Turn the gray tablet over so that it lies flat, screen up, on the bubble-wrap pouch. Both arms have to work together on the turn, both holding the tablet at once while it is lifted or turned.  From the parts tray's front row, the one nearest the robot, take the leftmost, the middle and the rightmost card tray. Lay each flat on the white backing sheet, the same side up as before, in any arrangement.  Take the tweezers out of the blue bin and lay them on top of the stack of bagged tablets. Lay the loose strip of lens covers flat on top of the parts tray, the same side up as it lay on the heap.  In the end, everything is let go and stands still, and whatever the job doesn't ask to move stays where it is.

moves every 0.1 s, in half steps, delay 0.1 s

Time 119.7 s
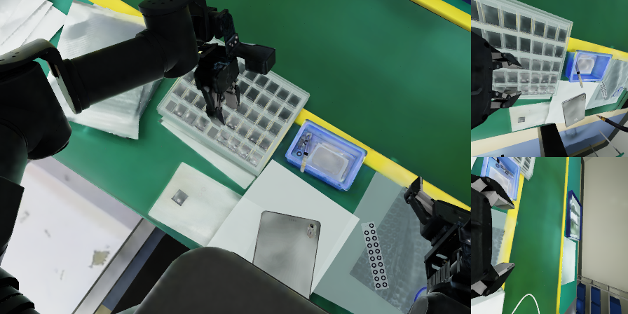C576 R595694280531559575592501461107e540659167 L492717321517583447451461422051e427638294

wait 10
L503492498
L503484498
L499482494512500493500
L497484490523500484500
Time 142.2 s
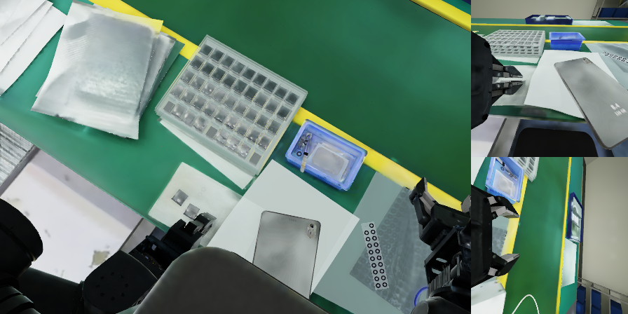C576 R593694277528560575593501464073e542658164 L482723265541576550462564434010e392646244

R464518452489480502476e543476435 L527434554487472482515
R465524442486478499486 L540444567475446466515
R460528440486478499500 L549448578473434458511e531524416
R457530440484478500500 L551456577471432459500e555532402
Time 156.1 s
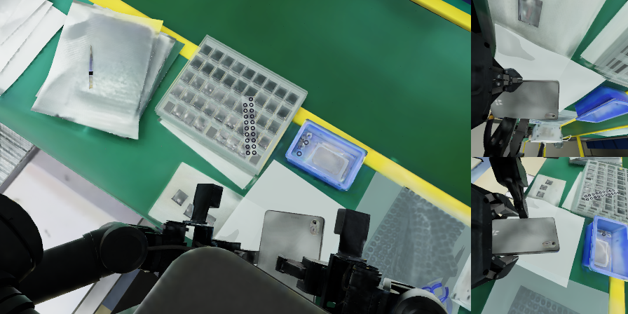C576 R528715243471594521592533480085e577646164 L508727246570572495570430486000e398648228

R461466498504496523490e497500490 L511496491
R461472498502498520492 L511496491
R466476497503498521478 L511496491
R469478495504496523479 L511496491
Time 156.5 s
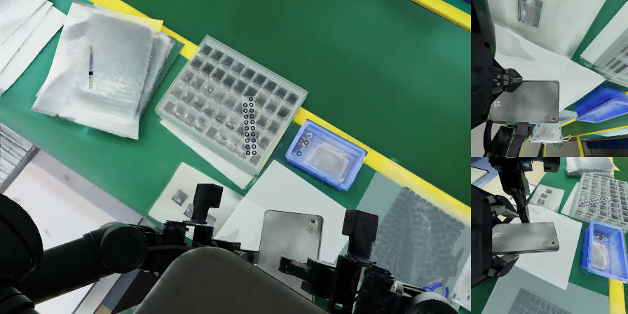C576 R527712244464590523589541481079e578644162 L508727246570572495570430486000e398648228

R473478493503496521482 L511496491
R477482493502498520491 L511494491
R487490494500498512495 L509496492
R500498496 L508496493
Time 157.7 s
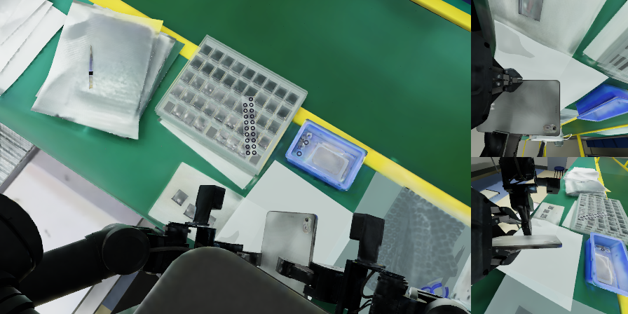C576 R524707242445580525579559485042e580642160 L509726245570571494570429486000e399649228

R517504497503502517460
R517510497503500512462
R516512495503500512474
R507506496502502511492
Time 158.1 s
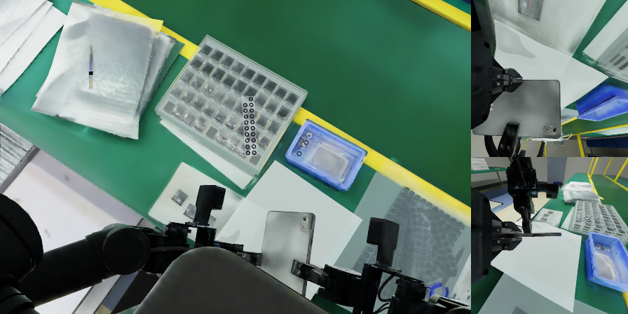C576 R527709242437573527572568486008e582640159 L509726245571571494569429486000e399649227

R500500500500502504493
R496498500499500503493
R496498500
R496498500
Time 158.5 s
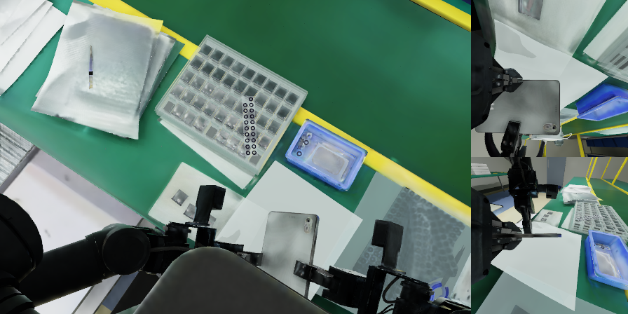C576 R528709242436572527571569486008e582640159 L510726245571570494569429486000e399649228

R496498500
R496498500
R496498500
R496496500
R496496500
R496498500
R496498500
R496498500
R497498499
R493476504502502503493 L480482517495506491500
R489456509502502508493 L460466534491512482500
R491442520509506518493 L448448561492516475540
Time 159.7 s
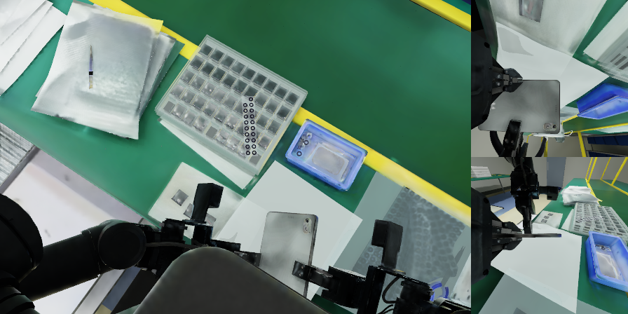C576 R525705242433569527568571485008e582639158 L507722246575564487563424487000e395647233

R496442524512510528493 L446444577491518473540
R499448529512512532493 L454436586490518471540
R501456529511512531493 L461434586490518471522
R508460540510516529493 L467430585490518471510
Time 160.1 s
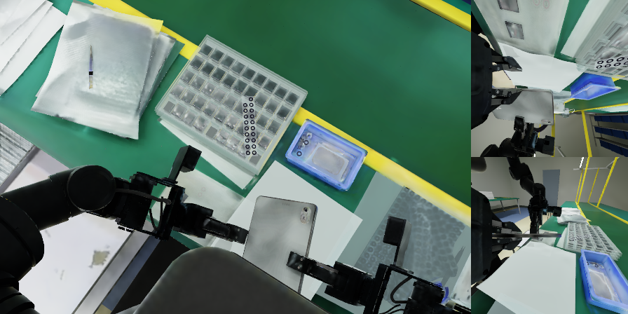C576 R522692247421548537548587489008e582639157 L497709260584545471543411487047e389641250

R506460541510516529493 L473428586488518472500
R505464544511514531493 L480424584489518469500
R504466546511514531493 L485420584489518469500
R506468552510514529493 L493418574487518471500
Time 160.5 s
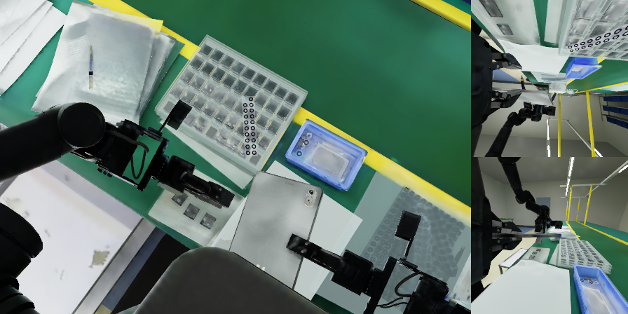C576 R521684254416527546527596492008e579641158 L493696273587525458524403492050e390638264

R505468555511514531493 L503412571489518469500
R507472554512514528493 L518418545491516473500
R505478548510512524493 L528424523491514477500
R506492529504508511493 L540456492493508485485
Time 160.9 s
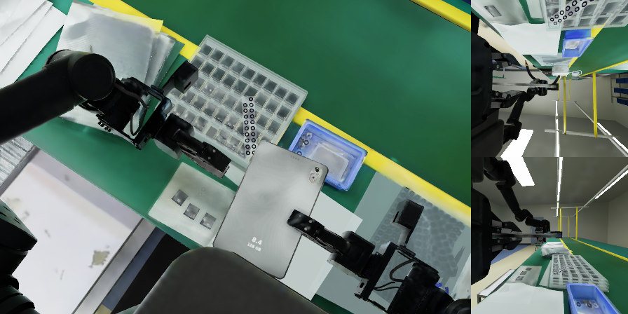C576 R520675265417501555500600499008e575646162 L495678284583502445502400500050e397638276

R508504514 L547484477499502494485
R509506504 L548494464499502498489
R509506504 L547492465
R509506504 L529492478498500497464
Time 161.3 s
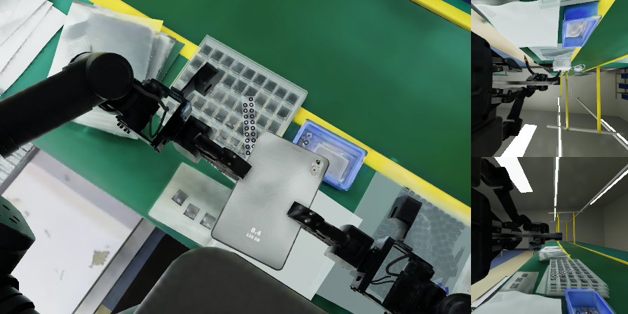C576 R520675266417499556499600500008e574647164 L504677279583502444501400499036e401641276

R509506504 L511492491498500497465
R508506502 L499496498499500498477
R507500503 L500498500500500500493
R507500503 L500498500500500500493
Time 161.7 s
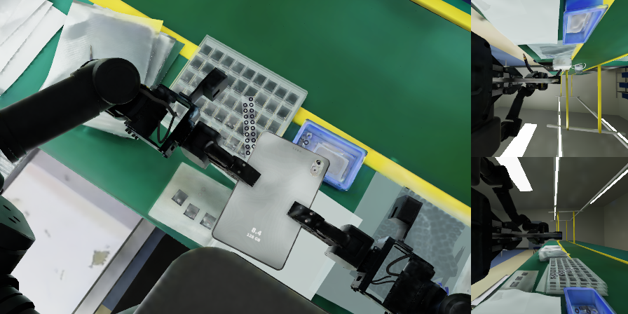C576 R520676266417500556500600499008e574647163 L505676278583500444500400500008e402642275

R505500501 L499498498500500500493
R504500502
R504502502
R504502502
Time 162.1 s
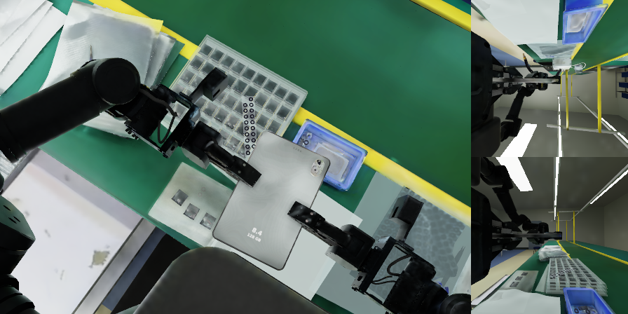C576 R520676266417500556500600500008e574647163 L505676278583500444500400500008e402642275

R504502502
R504502502
R504502502
R504502502
R504502502
R504502502
R504502502
R504502502
R504502502
R504502502
R504502502518500487493 L497500499516502488493
R504502502537500476493 L497500499535502477493
R502498499556500462493 L496496498555502463493
R499500498567500453493 L495498496567500453493
R497500495576500448493 L493500492576500448494
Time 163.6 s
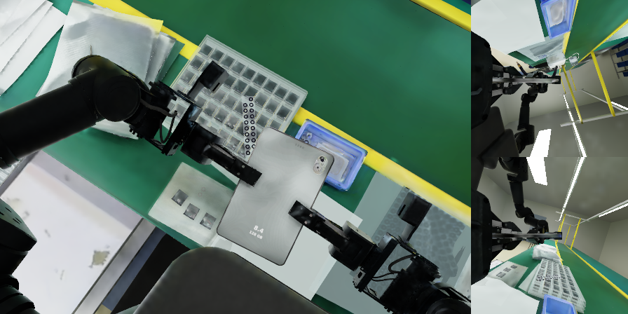C576 R521676267417500556526589537008e573647160 L506675279583500444475411463008e398642271

R496502493581500444493 L492502491581500444493
R496502493584500442493e464510470 L493504492584502442494
R496504493586500441493e455518480 L493506492586502441493
R495504496587500443493 L493506497586500441493e528542439
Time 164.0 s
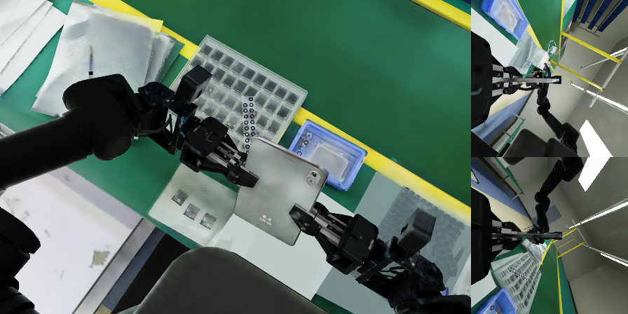C576 R522675267417501556553532578008e568648155 L506675278582500443446468422008e397644262

R495504496587500443493 L495506499585500440493e548548443
R496504498584500445493 L496506500582498442493
R498502501582502446493 L498504504582498442493
R500500504575502450493 L501502509573498447493
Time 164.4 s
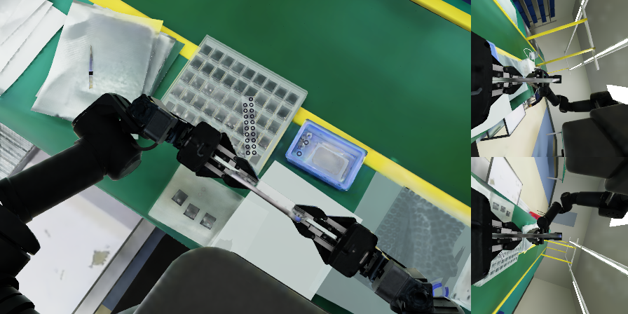C576 R521676266417501556551458575008e562652158 L505676276582500443448542426008e406652255

R501500506568500457493 L503500510566498454493
R501500506536500478493 L503500510536498474533
R501498506509500495493 L502498511508498493533
R497500502 L501498506500500500527
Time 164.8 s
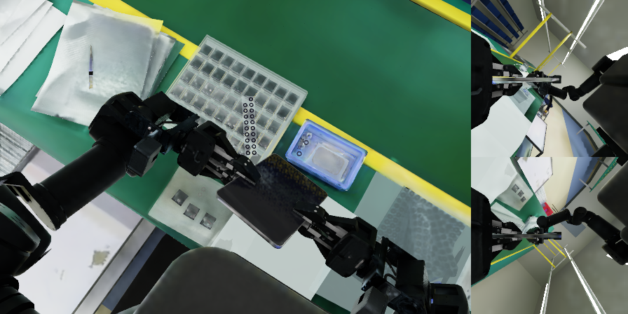C576 R522676266417500556540429559008e559655164 L505676277582500443460570441032e415656255

R494498501 L501498502500500500508
R494498501
R494498501
R496498500
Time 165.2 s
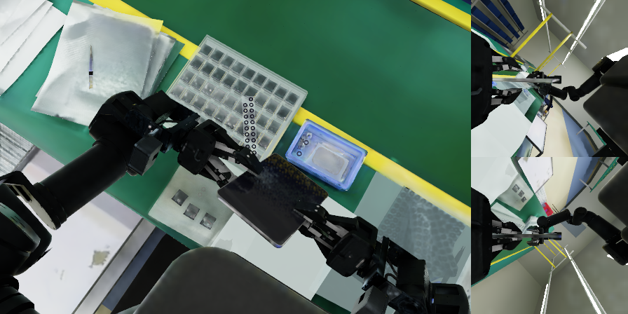C576 R522676266417501556539429559008e559655164 L505676277582500443460570441040e415656255

R496500500
hold
hold
hold
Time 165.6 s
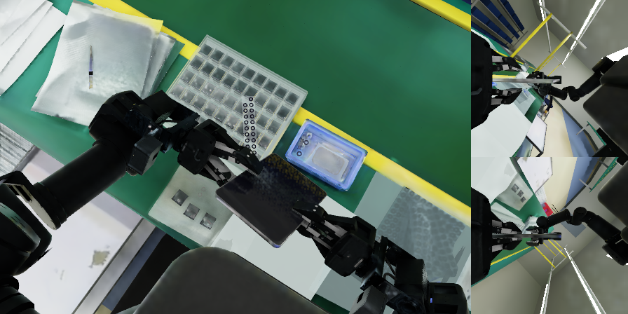C576 R521676266417500556540429559008e559655164 L505676277582500443460570441040e414655256

hold
L468496524
L434492546
R502512492502496487493 L419496556
R503524482504490472493 L423498551
R508528479507488465493 L436500541
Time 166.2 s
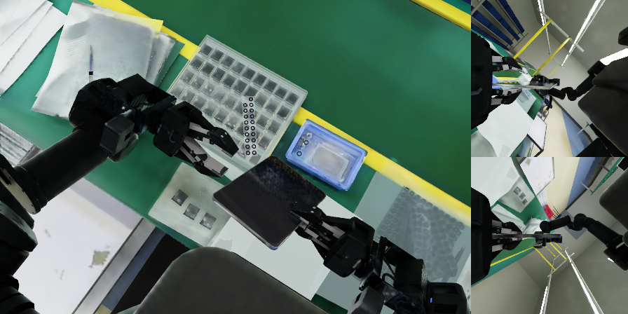C576 R520679265416508553531426559008e560654164 L491673287583499444461571441040e409652262

R510528482507488465493 L450500533
R509530483507486465493 L474502515
R508528486507486465493 L493504504
R507530489507488465493 L501504497
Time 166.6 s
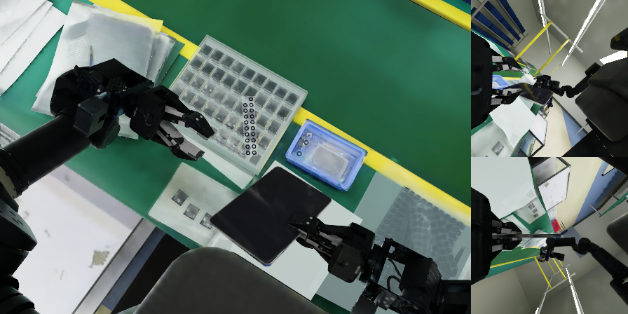C576 R521685261415524546508419558008e562653164 L484673292583500444460571441040e406649266

R507530489507488465493
R507530491505488466493
R506532494504486465493
R506532494507486465493
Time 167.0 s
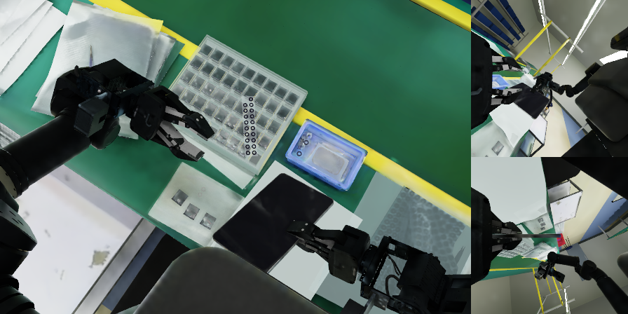C576 R522694259421547539479419554008e563653165 L484673292583500444460570441040e406649266

R504530495507486465493
R502530496505488466493
R502530499507488465493
R498532501507488473493
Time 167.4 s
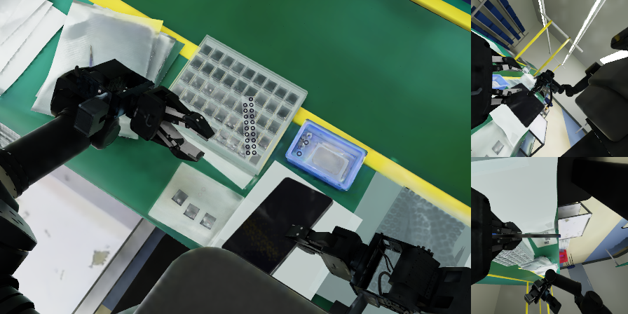C576 R524702257432565534454425548008e563653166 L484673291582500443460570441040e406649266

R497532499505490478493
R498530501503494489493
R498522501
R497516502500500500517
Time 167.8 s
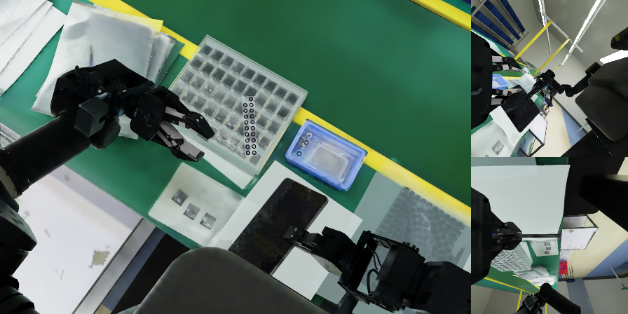C576 R523708257436570532445429543008e562654167 L484673291582500443460570441040e406649266

R494506506499502498517
R502510499500502500531
R510518489500500500520
R526538477497500499512
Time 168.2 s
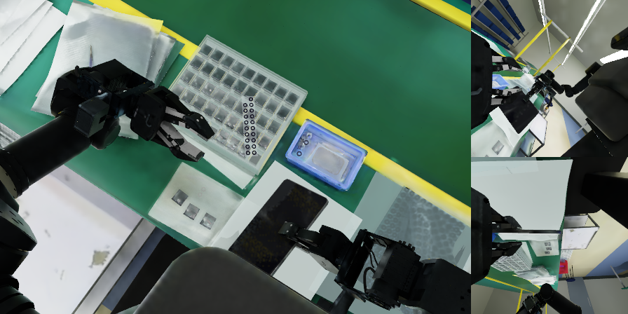C576 R523709258436569533445428543037e562654167 L484673291582500443460570441040e406649266

R535546472e526486489
R535550472e527486491
R531552477
R521544485
